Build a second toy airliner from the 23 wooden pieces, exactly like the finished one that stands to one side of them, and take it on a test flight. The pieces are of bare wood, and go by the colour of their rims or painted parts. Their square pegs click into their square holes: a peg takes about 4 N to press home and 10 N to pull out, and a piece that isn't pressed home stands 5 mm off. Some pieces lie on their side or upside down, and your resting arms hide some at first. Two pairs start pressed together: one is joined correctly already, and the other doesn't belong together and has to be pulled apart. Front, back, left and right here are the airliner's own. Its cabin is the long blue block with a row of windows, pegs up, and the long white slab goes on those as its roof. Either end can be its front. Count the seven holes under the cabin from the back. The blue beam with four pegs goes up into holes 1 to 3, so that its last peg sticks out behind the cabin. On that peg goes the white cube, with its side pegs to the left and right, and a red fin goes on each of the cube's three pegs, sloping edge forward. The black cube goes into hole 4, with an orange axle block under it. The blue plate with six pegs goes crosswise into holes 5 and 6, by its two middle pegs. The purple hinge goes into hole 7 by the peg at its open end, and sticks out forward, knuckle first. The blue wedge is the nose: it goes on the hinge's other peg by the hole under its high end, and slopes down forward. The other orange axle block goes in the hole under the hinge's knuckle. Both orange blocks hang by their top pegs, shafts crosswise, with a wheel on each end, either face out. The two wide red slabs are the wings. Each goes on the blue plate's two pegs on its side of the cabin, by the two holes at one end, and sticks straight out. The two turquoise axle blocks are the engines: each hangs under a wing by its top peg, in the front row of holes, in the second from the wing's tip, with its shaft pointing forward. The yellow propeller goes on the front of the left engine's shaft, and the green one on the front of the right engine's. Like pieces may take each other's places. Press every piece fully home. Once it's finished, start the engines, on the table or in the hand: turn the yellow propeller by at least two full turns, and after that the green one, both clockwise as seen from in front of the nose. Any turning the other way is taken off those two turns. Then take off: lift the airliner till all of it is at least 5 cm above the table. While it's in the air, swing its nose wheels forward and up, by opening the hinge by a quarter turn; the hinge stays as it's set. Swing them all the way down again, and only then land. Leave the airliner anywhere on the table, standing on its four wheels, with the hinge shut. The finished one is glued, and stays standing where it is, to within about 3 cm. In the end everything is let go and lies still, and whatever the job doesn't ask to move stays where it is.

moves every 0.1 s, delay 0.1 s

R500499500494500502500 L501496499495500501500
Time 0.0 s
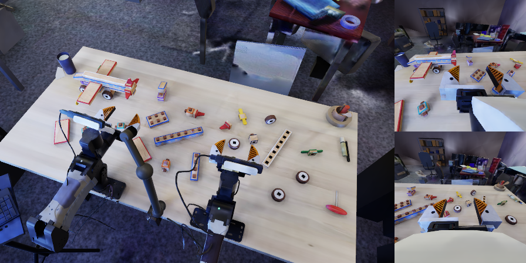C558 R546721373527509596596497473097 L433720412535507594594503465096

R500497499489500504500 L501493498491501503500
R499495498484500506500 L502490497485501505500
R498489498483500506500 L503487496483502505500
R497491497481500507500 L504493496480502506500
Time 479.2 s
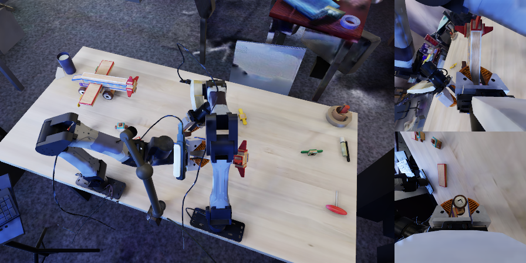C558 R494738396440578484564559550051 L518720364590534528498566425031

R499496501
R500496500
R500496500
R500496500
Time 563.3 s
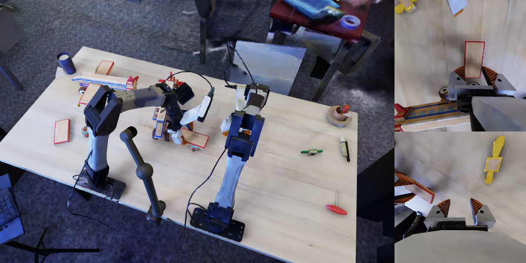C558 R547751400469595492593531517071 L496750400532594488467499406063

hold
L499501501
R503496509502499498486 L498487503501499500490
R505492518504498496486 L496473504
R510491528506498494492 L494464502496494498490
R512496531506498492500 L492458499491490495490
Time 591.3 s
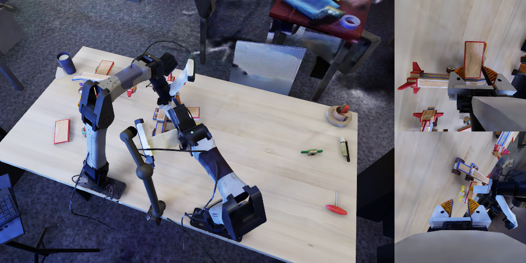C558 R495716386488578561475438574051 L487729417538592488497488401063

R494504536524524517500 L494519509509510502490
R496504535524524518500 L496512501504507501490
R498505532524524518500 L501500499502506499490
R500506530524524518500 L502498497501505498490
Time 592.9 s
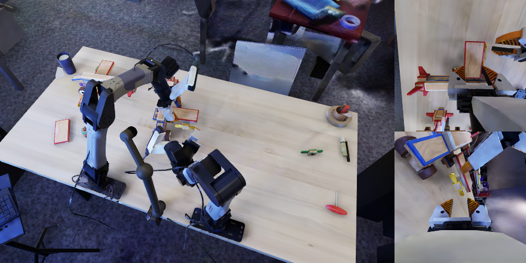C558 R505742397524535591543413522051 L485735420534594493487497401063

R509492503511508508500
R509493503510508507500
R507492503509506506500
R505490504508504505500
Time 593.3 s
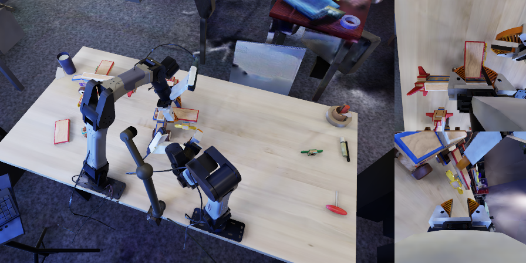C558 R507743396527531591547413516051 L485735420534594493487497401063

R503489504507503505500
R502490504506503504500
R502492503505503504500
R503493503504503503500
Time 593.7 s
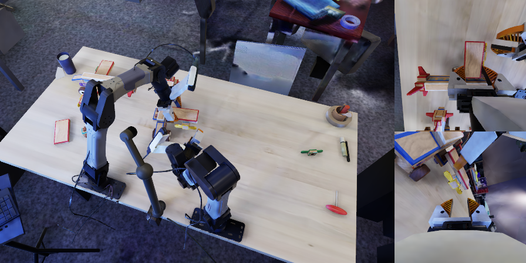C558 R507742397528529592549414513051 L485735420534594493487497401063

R502494503503502503500
R501496502502501502500
R500497501
R500498501
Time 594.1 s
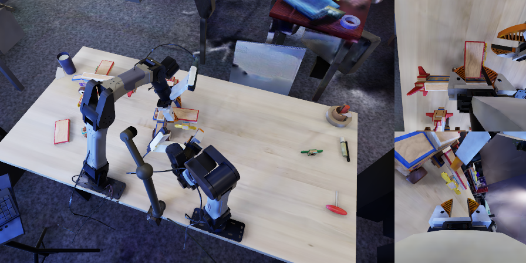C558 R508741397528527592551415510051 L485735420534594493487497401063

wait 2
L498500502501500499490
L496500505502500499490
L496500505
L494500507503500498490
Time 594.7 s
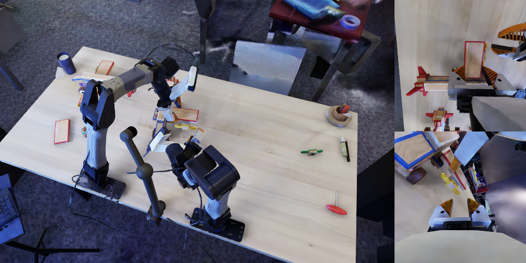C558 R508741397529527592551415509051 L485735420534594493487497401063

L493499509503500498490
L493499509503500498490
L496497508503501498490
L498497505503501498490
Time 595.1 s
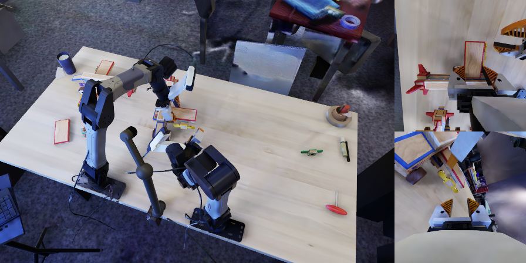C558 R508740397529527592551415509051 L483736421534594494488498401063

L499497503502501498490
L499497502
L499496502
L499497502
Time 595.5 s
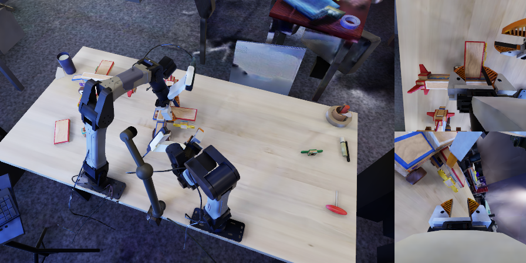C558 R508740397529527592551415509051 L483736422534594495487499401063

L499497502
L500498502
hold
hold
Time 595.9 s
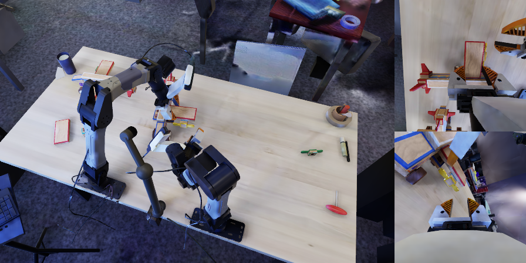C558 R508740397529527592551415509051 L483735423536593496487501401063

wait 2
L499502500
L498504500499499501490
L498504500
L499502500
L499502500
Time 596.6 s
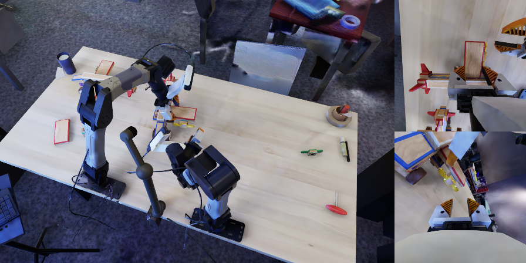C558 R508740397529527592551415509051 L483736422536593496487500401063

L499502500
L499502500
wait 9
L498501500
L498504500499500501490
L498507500
L499507500499500502490
L499510500498500502490
L499512500497500503490
L499512500497500503490
L499514501498500502490
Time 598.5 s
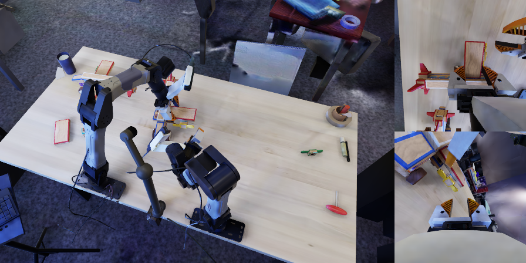C558 R508740397529527592551415509051 L483737422535593495488499401063

L499512501500500501490
L497513500500500502490
L495513499499500503490
L500500500500500500490
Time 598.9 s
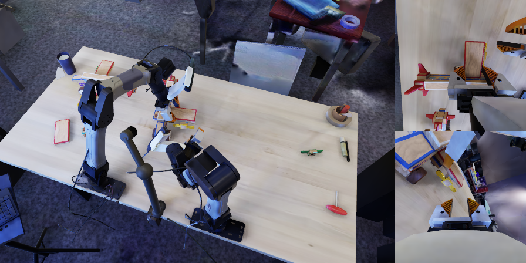C558 R508740397529527592551415509051 L483738423536593495488500401063

L500500500
hold
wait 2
L500501500500500500509
hold
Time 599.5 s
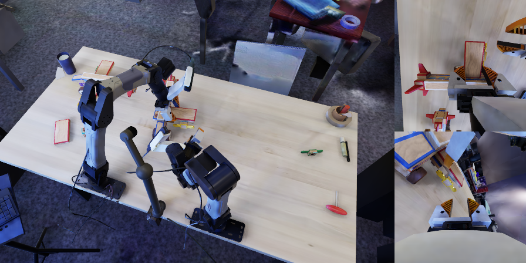C558 R508740397529527592551415509051 L483738423536593495488500401063

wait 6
L500503500
L500506500
L499507499
L499508499499500501500
L498509499
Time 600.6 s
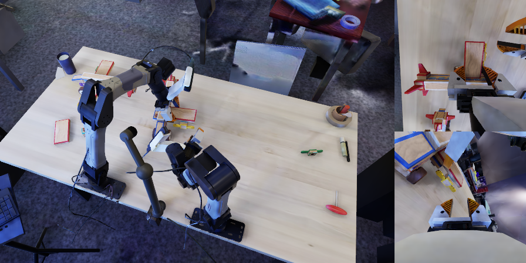C558 R508740397529527592551415509051 L483739423536593496488500401063

L497509498
L496510498498500503500
L496511497498500504500
L495512497498500504500
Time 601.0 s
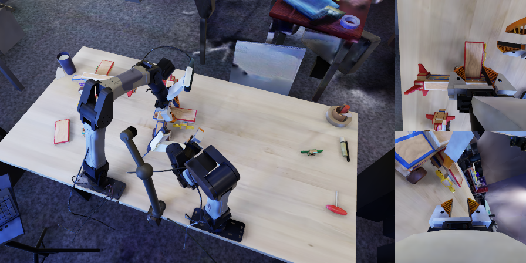C558 R508740397529527592551415509051 L483739423537593495488500401063

L494513497497500504500
L494514496497500505500
L493515496497500505500
L493515496497500505500
L492516496497500506500
L492517495497500506500
L491517495496500506500
L491518495496500506500
L491518495496500506500
L491518495496500507500
L490518495496500507500
L490519494496500507500
L490519494496500507500
L490518495496500507500
L490518495496500507500
L490518495496500507500
L490518495496500507500
L490519495496500507500
L489519495496500507500
L489519494496500507500
L489520494496500508500
L489520494496500508500
L488521494496500508500
L488521494496500508500
L488521494496500508500
L488521493495500508500
L488522493495500508500
L488522493495500508500
L487522493495500508500
L487523493495500509500
L487523493495500509500
L487523493495500509500
L487523492495500508500
L487523492495500508500
L487523492495500509500
L500500500500500500500
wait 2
L498502499
L498502499
L498502499500500501490
L498502499
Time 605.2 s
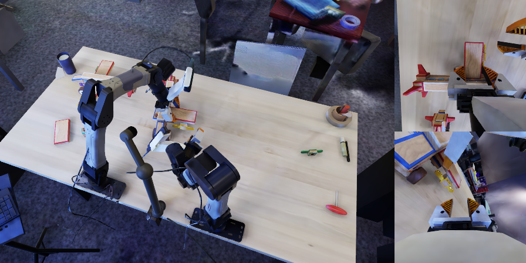C558 R508740397529527592551415509051 L483739423537593495488500401063

L498502499
L498502499
L498502499
L497501500499500499490
L497500500499500496490
L496500500498500493490
L497499500498500492490
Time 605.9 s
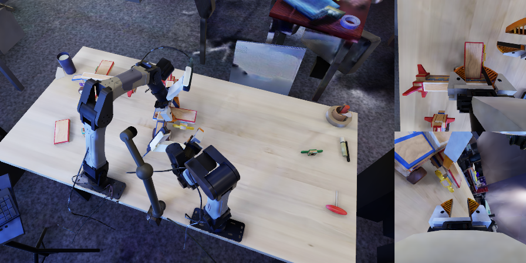C558 R508740397529527592551415509051 L483739423539592494488499401063

L497500500498501494490
L498502499499501496490
L499503499
L499503499
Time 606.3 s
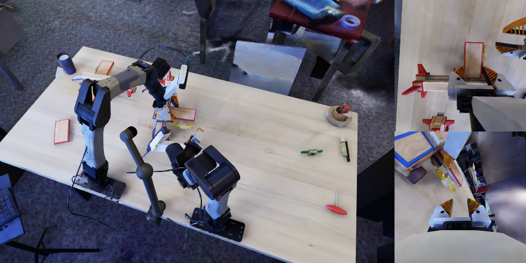C558 R508740397529527592551415509051 L482738423544589494489498401063

L500503499
L500504499
L499504499
L500503499
L501504499500501502509
L502505498500501505500
L502505499500501505500
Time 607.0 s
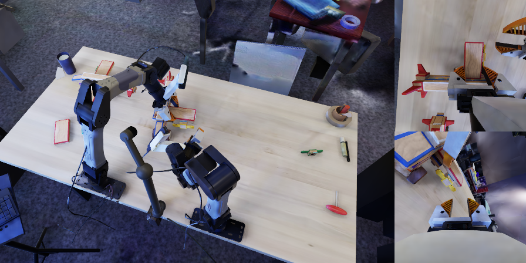C558 R508740397529527592551415509051 L482738423545589494489498401063

L501505500501501505500
L500504500501501504500
L499504500500501503500
L499504500501501507500
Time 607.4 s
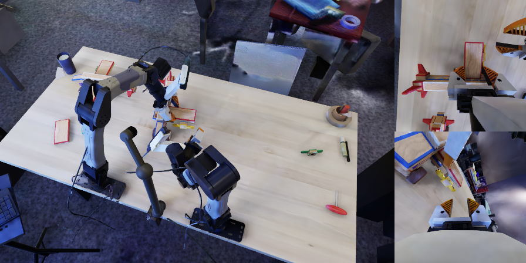C558 R508740397529527592551415509051 L483738423543590494489498401063

L500504500502501511500
L500504500503500516500
L499503500503500519500
L498502501504500521500
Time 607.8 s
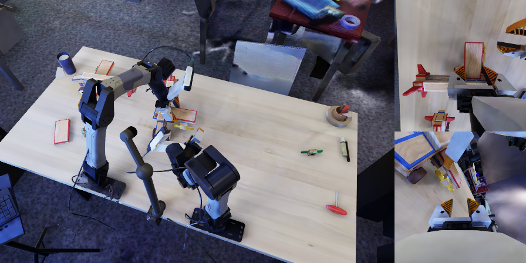C558 R508740397529527592551415509051 L484739423535593494488498401063

L495501501504500523500
L491501501504499522500
L489501502504498522500
L486499501503498517500
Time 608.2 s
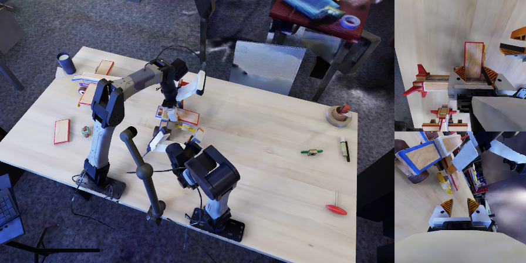C558 R508740397529527592551415509051 L487740423519598496487499401063

L485498500502498513500
L484498500502498509500
L485498500502498508500
L487498500502499507500
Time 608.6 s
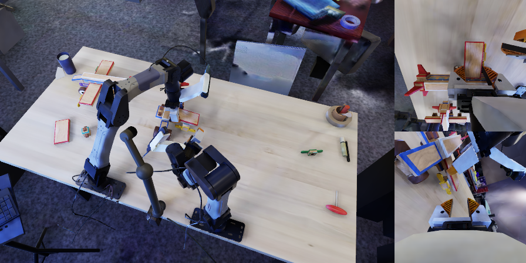C558 R508740397529527592551415509051 L487740423512599497487499401063

L488498500501499506500
L490498501501500505500
L495497500
L499498500
